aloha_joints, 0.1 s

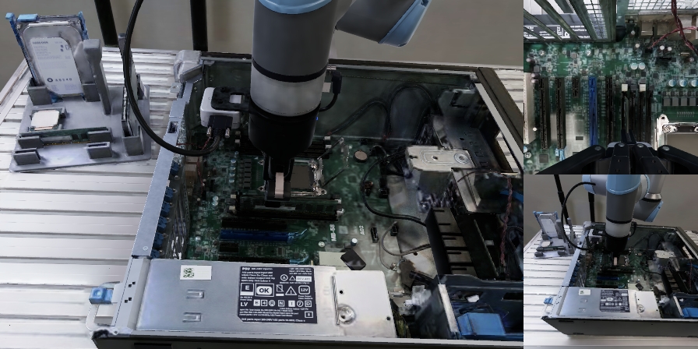R joints 60 -89 135 -136 -90 -118, 398 -72 60, 0 -1 -100, -100 4 0, 3. Camera 764 -118 497, -68 5 -73, 2 100 5
[1.050, -1.559, 2.360, -2.381, -1.564, -2.061, 0.03]

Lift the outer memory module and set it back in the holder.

[1.050, -1.548, 2.364, -2.395, -1.564, -2.061, 0.00]
